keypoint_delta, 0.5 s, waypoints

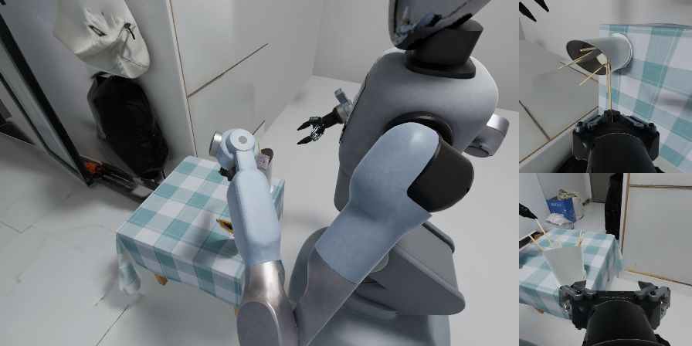R 154 612 908, -81 59 8, 11 1 99, 103. L -113 564 669, -22 71 67, -26 62 -74, 4. Camera 775, 0 67 75, 100 0 0

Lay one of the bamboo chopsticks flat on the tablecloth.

L470455478499496504497502497
